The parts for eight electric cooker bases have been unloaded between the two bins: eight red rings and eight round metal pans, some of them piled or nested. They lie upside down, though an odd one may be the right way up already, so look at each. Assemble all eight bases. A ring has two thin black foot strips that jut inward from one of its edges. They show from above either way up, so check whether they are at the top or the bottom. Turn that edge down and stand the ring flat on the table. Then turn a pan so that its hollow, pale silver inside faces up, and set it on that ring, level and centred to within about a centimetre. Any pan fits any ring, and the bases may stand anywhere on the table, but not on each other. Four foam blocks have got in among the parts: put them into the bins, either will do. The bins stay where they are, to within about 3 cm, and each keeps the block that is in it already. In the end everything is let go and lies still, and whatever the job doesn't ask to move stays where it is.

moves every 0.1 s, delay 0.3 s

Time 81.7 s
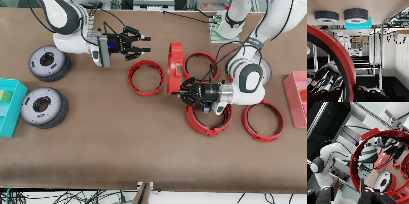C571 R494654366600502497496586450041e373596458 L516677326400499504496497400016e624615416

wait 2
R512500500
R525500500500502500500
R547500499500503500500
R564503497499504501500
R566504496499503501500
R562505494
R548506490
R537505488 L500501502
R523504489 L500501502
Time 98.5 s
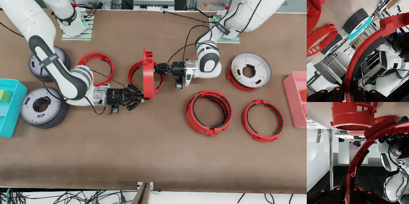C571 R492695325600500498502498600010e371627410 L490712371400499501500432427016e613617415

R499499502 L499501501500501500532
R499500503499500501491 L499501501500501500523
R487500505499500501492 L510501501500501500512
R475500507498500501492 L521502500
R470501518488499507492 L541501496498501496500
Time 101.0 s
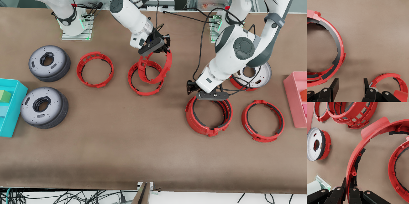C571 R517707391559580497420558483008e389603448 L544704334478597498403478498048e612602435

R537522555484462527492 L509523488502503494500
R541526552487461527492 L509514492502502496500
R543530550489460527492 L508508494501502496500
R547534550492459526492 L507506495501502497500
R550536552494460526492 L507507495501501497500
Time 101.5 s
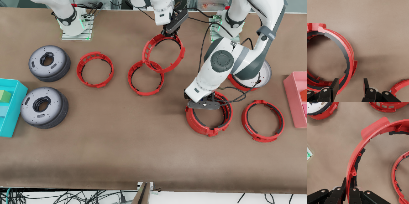C571 R529711420532595495429521432008e401607454 L546712327497600499400497509048e607609425

R553540555497466522492 L506507496
R556542557499473518492 L503507496
R552547552500482512492 L501505498
R547551546500489508492 L499503499
R533549528500494505492
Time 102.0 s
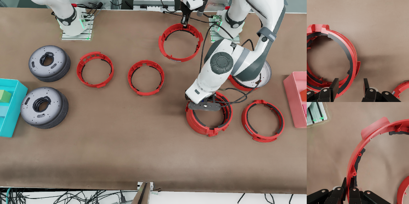C571 R546720445506600494466496406008e423625456 L548713326500600499400500510048e607610425

R520545513500496504492
R509529499499497503492 L501497501
R501514492499497503492 L501498501
R497503491499496503492 L501498501
R494498493498496503492 L501499501
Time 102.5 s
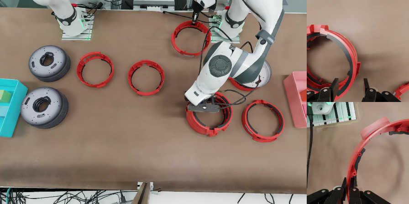C571 R561737463500600495475496403008e439652465 L548714325500600500400500510048e607611423

R492498495498496504492 L501499501
R491501496498496504492 L501499501
R493502497499497503492 L501499501
R496502499499498502492 L501499501
R498502500 L501499501
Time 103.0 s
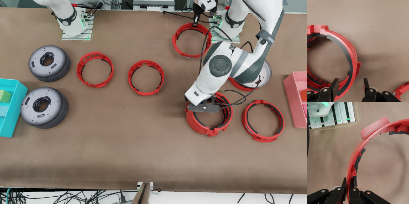C571 R562739461500600495476495403008e441657466 L548714325500600500401500510048e607611423

L501499501
L501499501
L501499501
L501499501
hold
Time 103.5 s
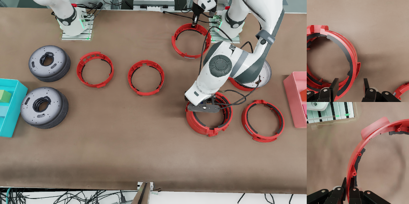C571 R560739460497600494479493403008e441657466 L548714325500600500401500510048e607611423

hold
hold
hold
hold
hold
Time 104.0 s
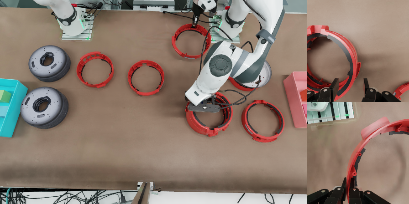C571 R561739460498600494478493403008e441659466 L548713325500600500401500510048e607611423

R500511501 L501513501
R502522501501500499492 L501524501500501500500
R503541502 L500545501
R504555501 L498562498
R504555500 L496565496
R504548500 L495562495
R504534500 L494549494
R506522500e501512501 L494537493
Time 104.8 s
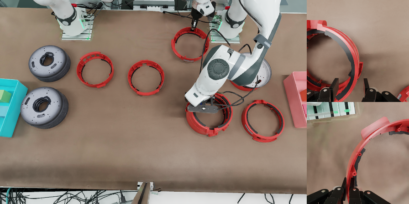C571 R560750461497600495479494403008e442663466 L550723327501600501401501511048e606612422

R504512499 L494522493
R502507499499500499492 L494512493
R501504499 L494506494
R501504499 L494505494
R501504499 L494505494
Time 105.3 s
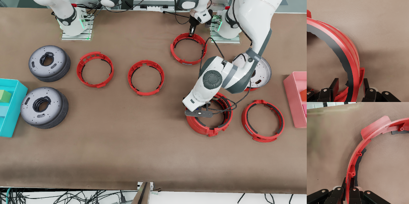C571 R560761461497600494479494403008e443670467 L550738327501600502401500512048e605617416

R501504499 L494505494
R501504499 L495505495499499500460
R501504499 L496505496499499500460
R501504499500500499528 L498504497500499500460
R501504499500500499528 L498502497500499500466
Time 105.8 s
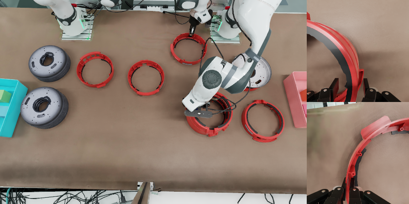C571 R560761461497600494479494403008e443670467 L549739326500600500401500512048e605618416

R501504499500500499528 L499500497500500500481
R499503500500500500518 L499500497500500500481
R498489502501500500505 L500500497500500500481
R499475503 L500500498
R495454502
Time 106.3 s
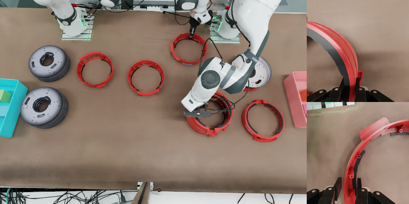C571 R561763460498600493479493403033e443670467 L549740326500600500401500511020e604618416

R489436502
R471424496501501502506 L500487501
R467438496501502503506 L500487501
R450436490502503504505 L499475502501500501490
R438440487502510499500 L491452509502495508490
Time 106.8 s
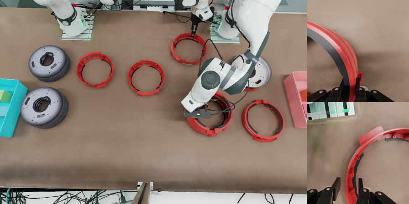C571 R563754460501600493479493402036e442664466 L548740325500600499401500511020e604618416

R429440484503516494500 L483429515503490515490
R419440482504526488500 L473413525505483525490
R409440480504534484500 L469407532507479531490
R404444481506540481500 L466410540509478535490
R403448484508543480500 L465416545511478536490
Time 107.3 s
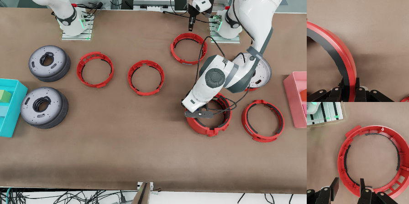C571 R554732453506600494471496405041e431637460 L543730324491600499400491504020e606616418

R406453485511543479500 L462422547513478536490
R410455484513543477500 L459425546514478535490
R417458484514541478500 L457428545516480534490
R422460484515539479500 L456430544517481534490
R430464487515534481500 L457433544519484534490
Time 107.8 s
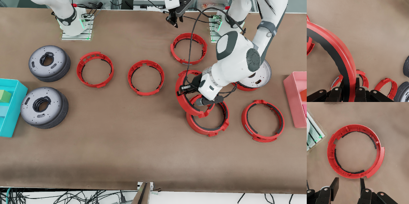C571 R534714443529596496434517427041e404607460 L527699331450587503416453474020e613605430

R438466489515529483500 L458435543520485534490
R443468490515525484500 L462440540522487534490
R448468491516523484500 L464443537524488535490
R451467492518522482500 L469450533524491534490
R452465493520522480500 L473455530523493532490
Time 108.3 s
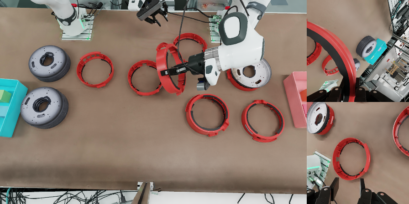C571 R509700432555583495418553478041e377595472 L504670345413549504458432439020e613599442

R450462493524522478500 L481464524518495526490
R449460493527522476500 L486470518514496521490
R449457492531521474500e422510514 L494481511508496513490
R451455494534520471500e421515519 L500489506504497508490
R454453495537518470500 L504494503501497505490
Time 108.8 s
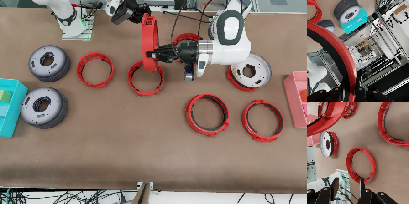C571 R492690423572569492433571522041e359593477 L490653356401510506490445417020e613598445

R456453493537517469500 L505495502500497503490
R460455494539514469500 L505496502500497503490
R464457495541513469500 L505496502500497503490
R470459497543510469500 L505497503500498502490
R474461497544509469500 L505498504
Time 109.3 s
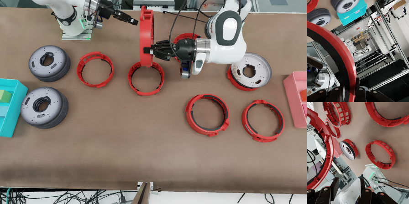C571 R475679413588546493471566569041e338597479 L488650357400502505494449414020e612598445

R481462497543506470500 L504498504
R487464497541503472500 L503497503
R501469500531501478500 L501498503
R513473503522499484500e505497491
R517480508512498490500e507496493
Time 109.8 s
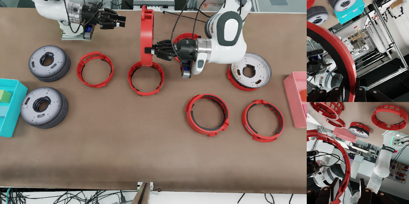C571 R465670407599516495501524597041e325602479 L489649358400500503497449414019e613598446

R516487509507497495500
R512492507504497498500 L499501498
R510492505503497498500 L499501498
R509491504502498498500 L499500498
R509492504501498498500 L499500498
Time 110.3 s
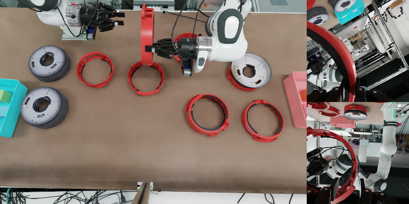C571 R465664406600500494506502600041e323603477 L489649359400500503497449414019e613598448

R508494503 L499500498
R506497503 L499500498
R504499502 L499500498
R502500501 L499500498
L499500498
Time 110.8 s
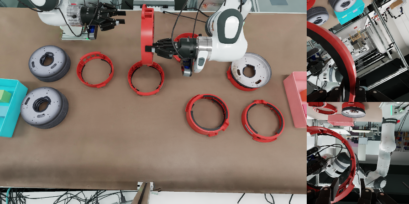C571 R467662406600498496504500600041e324602477 L489649359400500503497449414019e613598448

L499500498
L499500498
L499500498
L499500498
L499500498
L499500498
L499500498
L499500498
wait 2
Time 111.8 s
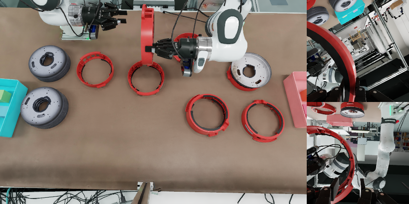C571 R468662407600499497503500600041e325602476 L489649359400500503497449414019e613598447

hold
hold
hold
hold
R512499501
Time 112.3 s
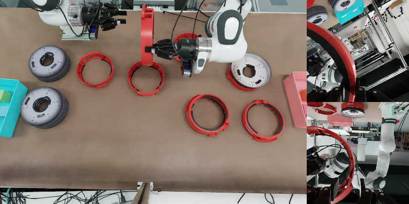C571 R468662406600499496504500600041e326601476 L489649358400500503497449414019e613598447

R524499501501500500500
R545500500501501501500
R564503498
R569508497498500504500
R566512495497499505500
R555513493497499504500
R544510492497499503500
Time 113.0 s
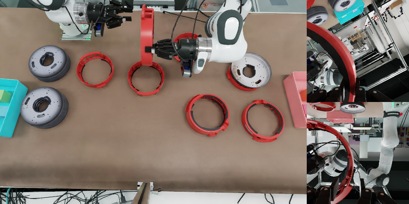C571 R474659407600496494506496600041e329600474 L489649358400500503497449414019e613598447

R528507492497500502500
R517504494497500501500
R509502496497500501500
R505501498497500501500
R504501498
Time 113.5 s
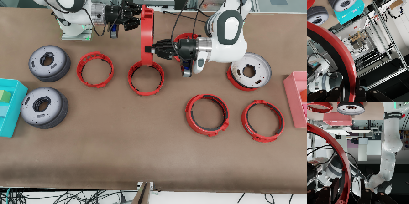C571 R493662406600499495505496600041e348595468 L489649358400500503497449414019e613598447

R504501499
R504501499498500501460
R503502499498500501460
R502503497499501501460
R501503497499501501475
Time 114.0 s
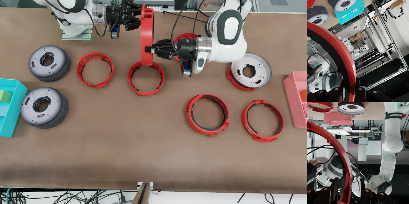C571 R494661406600499495505497600041e350594468 L489649358400500503497449414019e613598447

R501503499500500500490
R501502501500500500490
R500502501500500500490 L500499501500500500529
L500499501500500501529
L500499501500500501529
